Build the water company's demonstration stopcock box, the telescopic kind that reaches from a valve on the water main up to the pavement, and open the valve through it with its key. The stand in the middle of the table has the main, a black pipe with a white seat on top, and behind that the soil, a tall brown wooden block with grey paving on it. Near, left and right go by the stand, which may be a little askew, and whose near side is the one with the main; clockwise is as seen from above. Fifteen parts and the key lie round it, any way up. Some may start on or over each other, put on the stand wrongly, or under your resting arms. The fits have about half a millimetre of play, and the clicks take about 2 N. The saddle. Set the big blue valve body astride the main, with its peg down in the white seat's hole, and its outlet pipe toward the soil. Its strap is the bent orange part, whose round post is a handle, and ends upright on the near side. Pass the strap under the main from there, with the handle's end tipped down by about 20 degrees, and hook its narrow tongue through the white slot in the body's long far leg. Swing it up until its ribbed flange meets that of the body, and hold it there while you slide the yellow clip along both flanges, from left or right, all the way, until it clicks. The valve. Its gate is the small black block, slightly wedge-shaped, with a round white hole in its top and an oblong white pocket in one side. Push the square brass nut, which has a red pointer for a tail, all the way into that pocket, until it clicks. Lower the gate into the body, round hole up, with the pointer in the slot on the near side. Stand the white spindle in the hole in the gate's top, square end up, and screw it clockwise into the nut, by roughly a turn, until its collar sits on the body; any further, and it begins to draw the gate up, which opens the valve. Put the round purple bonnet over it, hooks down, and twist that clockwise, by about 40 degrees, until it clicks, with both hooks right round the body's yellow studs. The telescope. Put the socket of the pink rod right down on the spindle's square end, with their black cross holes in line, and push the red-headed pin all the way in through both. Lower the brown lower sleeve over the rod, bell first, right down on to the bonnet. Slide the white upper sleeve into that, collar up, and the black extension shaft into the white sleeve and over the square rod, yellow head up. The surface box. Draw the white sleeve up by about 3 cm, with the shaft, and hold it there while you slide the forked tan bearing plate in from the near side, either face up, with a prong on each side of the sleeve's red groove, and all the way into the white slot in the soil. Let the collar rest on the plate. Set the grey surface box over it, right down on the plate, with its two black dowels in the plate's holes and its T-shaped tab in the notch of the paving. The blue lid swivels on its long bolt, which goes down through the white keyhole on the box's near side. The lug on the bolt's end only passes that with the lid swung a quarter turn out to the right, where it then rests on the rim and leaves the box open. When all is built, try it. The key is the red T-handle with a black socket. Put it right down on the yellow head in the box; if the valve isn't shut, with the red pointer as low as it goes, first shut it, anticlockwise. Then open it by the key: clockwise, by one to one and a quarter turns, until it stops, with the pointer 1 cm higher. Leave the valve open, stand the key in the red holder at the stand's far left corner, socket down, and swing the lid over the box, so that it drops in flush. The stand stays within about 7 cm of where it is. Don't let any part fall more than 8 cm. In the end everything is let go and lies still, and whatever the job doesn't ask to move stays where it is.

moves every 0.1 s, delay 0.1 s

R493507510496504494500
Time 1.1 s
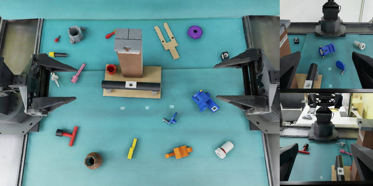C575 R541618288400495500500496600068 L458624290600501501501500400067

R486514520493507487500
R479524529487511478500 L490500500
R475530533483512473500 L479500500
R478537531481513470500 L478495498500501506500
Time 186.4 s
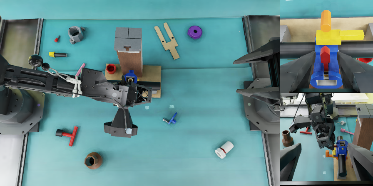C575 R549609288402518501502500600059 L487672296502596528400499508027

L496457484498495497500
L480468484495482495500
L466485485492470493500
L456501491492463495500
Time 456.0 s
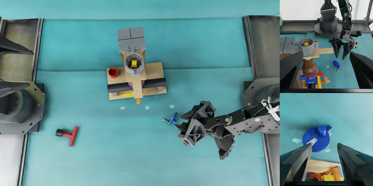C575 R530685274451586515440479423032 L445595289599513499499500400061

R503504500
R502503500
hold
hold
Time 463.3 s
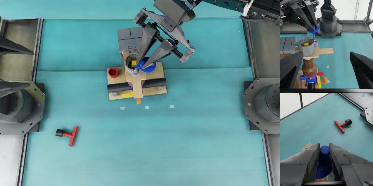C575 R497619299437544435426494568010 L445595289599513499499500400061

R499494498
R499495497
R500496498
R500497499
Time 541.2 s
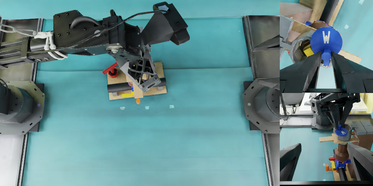C575 R553595289401514500500501600060 L499626301518597516553504415011

L498500503500480498490
L497500503500481499490
L498500502500481499490
L497499503501480499490
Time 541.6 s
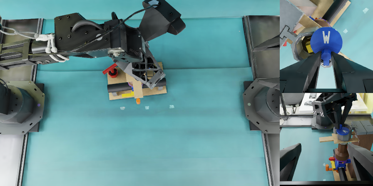C575 R553595289401514500500501600060 L498626302516597520572503430011

L497499502501481499490
L497500503500481499490
L497499503500480499490
L497500502500480500490
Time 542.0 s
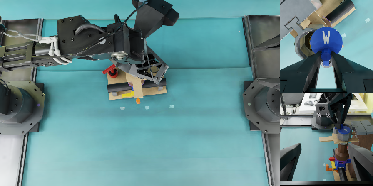C575 R553595289401514500500501600060 L497626303512597523586502449011

L497499502501480500490
L497499501501481500490
L496500501500481500490
L496500501500480500490
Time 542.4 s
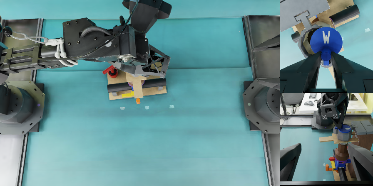C575 R553595289401514500500501600060 L496626303506596526596502472011

L496500502500480500490
L496499500500481500490
L496500501501483500490
L497500501501484500490
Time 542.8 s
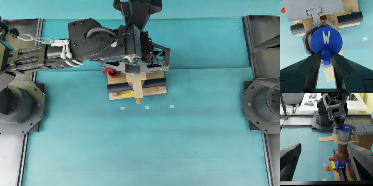C575 R553595289401514500500501600060 L495626303500596526600501495011

L497499500500487500490
L497499500500489500490
L499500500500494500490
hold
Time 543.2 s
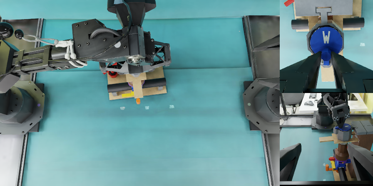C575 R553595289401514500500501600060 L494626303497596526600501509011

hold
hold
hold
hold
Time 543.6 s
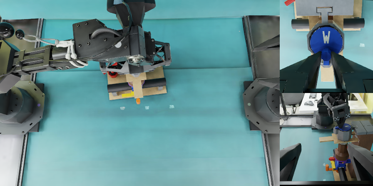C575 R553595289401514500500501600060 L494626303496596526599501511011

hold
L498500500
L496500500
L496501503500499499490
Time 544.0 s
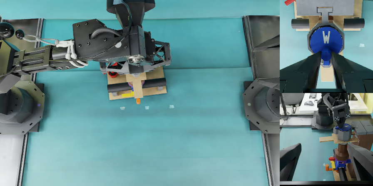C575 R553595289401514500500501600060 L494627303496596526599501511011

L496501504500498499490
L496498503
L497499503
L497500501
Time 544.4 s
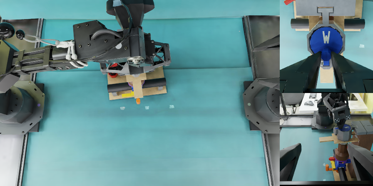C575 R553595289401514500500501600060 L494628303496596526599500512011

L499500500500500500490
hold
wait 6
L499501500500500501516
L499501500500500500516
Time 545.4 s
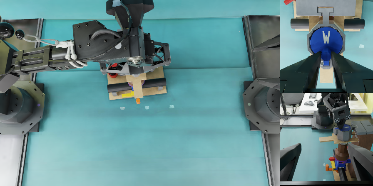C575 R553595289401514500500501600060 L494628303496596526599500512012

L499500500500500500512
hold
hold
hold
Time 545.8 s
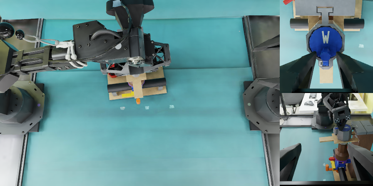C575 R553595289401514500500501600060 L494628303497596526599500512025

hold
L500487497
L500474494
L498462509500509493500
L495456525500518486500
L487450536503525479512
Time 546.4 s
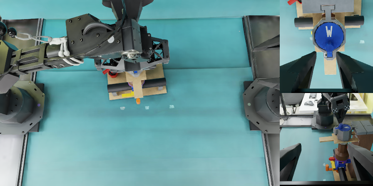C575 R553595289401514500500501600060 L493620303501597526600498505025

L478450540506528476512
L473456529510530476518
L470461519513530477512
L468470505516530478518
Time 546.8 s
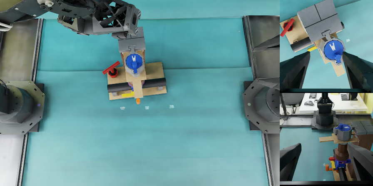C575 R553595289401514500500501600060 L485603315535590526591474468045

L466475499519529478512
L465481491521527478506
L464486485522526479500
L465493479523525479500
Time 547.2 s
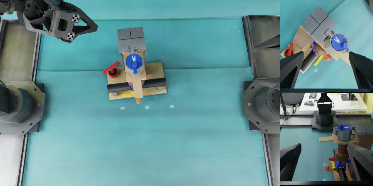C575 R553595289401514500500501600060 L470593313567570526563465431059

L466497475524524479500
L468503469524523479500
L469506464524524479500
L474510462522523480500
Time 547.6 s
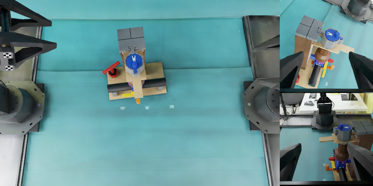C575 R553595289401514500500501600060 L454591303589541519530478407059

L477511464519520481500
L487511470514516486500
L494510474510514491500
L502508486505508496500
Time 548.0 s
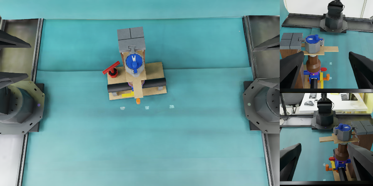C575 R553595289401514500500501600060 L444593291599516503504497400059

L507505495501503499500
L510504499
L510502501
L510503501
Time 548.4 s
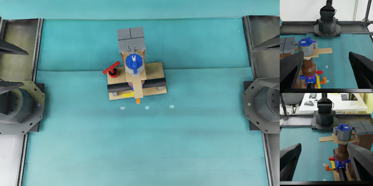C575 R553595289401514500500501600060 L442594288599512499499500400059

L510504501
L509503501
L506502500
L503500500
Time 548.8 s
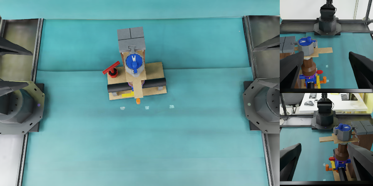C575 R553595289401514500500501600060 L444595289599514499499500400059

L500498499
L500498499
L500498499
L500498500
L499498499
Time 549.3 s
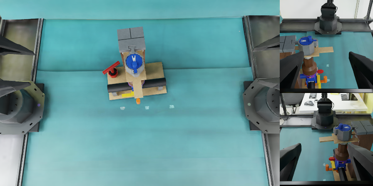C575 R553595289401514500500501600060 L445595289599514499499500400059

hold
hold
hold
hold
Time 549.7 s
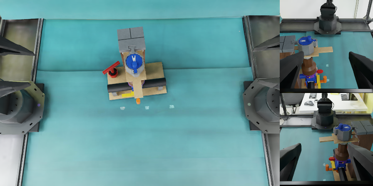C575 R553595289401514500500501600060 L445595288599514499499500400059

L499498500
hold
hold
hold
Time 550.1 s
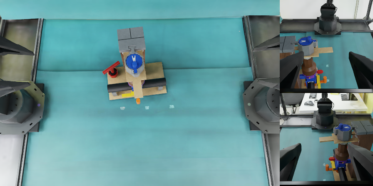C575 R553595289401514500500501600060 L445595289599514499499500400059

hold
hold
hold
hold
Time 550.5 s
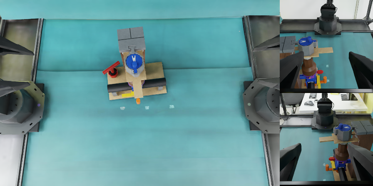C575 R553595289401514500500501600060 L445595289599514499499500400059

hold
hold
hold
hold
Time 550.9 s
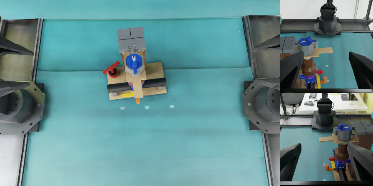C575 R553595289401514500500501600060 L445595289599514499499500400059

done
